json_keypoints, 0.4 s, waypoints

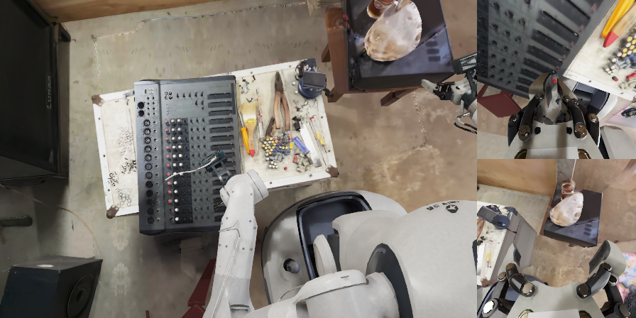R 457 -247 237, 82 11 -57, 14 -99 2, 126. L 282 375 83, 16 7 -99, 37 -93 -1, 8. Camera 210 382 1275, 12 -3 -99, -21 -98 0
{"right": {"points": [358.8, -259.5, 305.6, 446.3, -174.4, 236.0, 467.0, -319.1, 238.6]}, "left": {"points": [263.3, 366.9, 201.5, 287.1, 362.4, 83.2, 276.8, 388.2, 83.4]}}

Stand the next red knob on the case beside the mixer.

{"left": {"points": [278.0, 279.9, 185.1, 299.4, 272.8, 66.8, 297.4, 292.7, 67.0]}}
